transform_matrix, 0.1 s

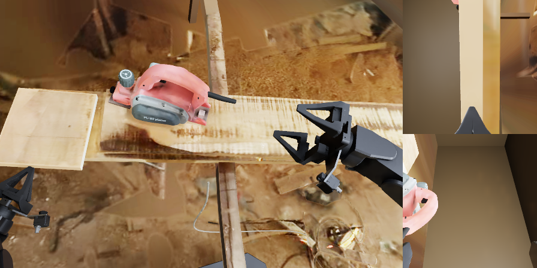R 367 -143 253, 58 81 5, -3 -4 100, 99. L 489 396 10, 82 -57 -1, -1 0 -100, 0. Camera 170 155 694, 42 -24 -87, -28 -95 13
right matrix: -0.816 -0.034 0.577 0.367 0.578 -0.040 0.815 -0.143 -0.005 0.999 0.053 0.253; gripper: 0.099
left matrix: -0.568 -0.007 0.823 0.489 -0.823 0.005 -0.568 0.396 0.000 -1.000 -0.009 0.010; gripper: 0.000

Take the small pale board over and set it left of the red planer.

right matrix: -0.816 -0.035 0.577 0.367 0.578 -0.042 0.815 -0.143 -0.004 0.998 0.055 0.253; gripper: 0.100
left matrix: -0.569 -0.012 0.823 0.511 -0.823 0.002 -0.569 0.392 0.005 -1.000 -0.011 0.016
